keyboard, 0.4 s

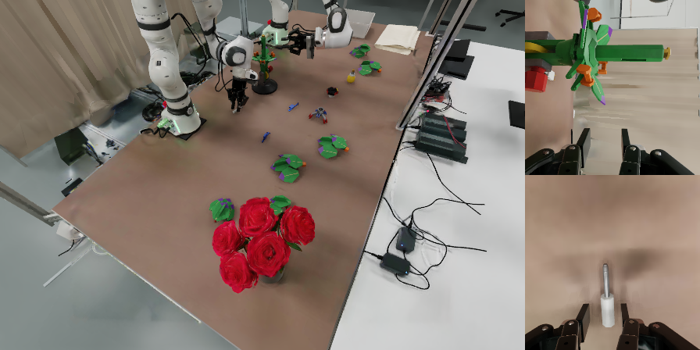R -174 844 1096, -23 93 -29, 78 0 -63, 38. L 100 638 1394, -96 15 24, -15 -99 1, 36. Camera 866, -2 80 60, 100 3 0

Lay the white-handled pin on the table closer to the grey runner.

R> f1 L> x1
